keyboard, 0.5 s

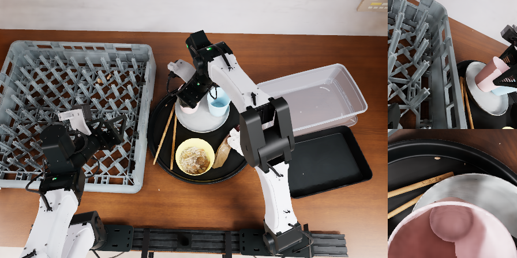R -20 814 473, -32 94 8, 54 11 83, 74. L -237 740 353, 40 36 84, 82 -54 -17, 94. Camera 912, -1 92 40, 100 1 0

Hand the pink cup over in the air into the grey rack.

R> d3 r13 s7 k9 e9 j16 x12 L> d17 w23 k9 e8 l12
